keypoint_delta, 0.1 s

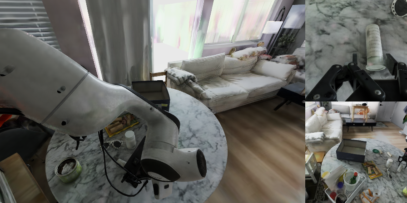R -98 558 282, -67 68 29, 43 4 90, 55. Camera 582, 0 57 82, 100 0 0

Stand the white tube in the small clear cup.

R490504507502500516501495506
